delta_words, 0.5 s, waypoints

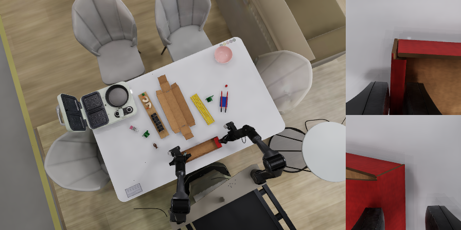R 332 1464 44, -55 81 -21, 74 59 33, 30. L 36 1472 -91, 1 100 -1, 92 0 40, 9. Camera 1497, -1 99 15, 100 1 0

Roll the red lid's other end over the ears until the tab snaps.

R left 21 up 8 near 16 tipaway 2 tipright 6 open 1 L left 4 down 2 away 1 tipaway 1 close 9
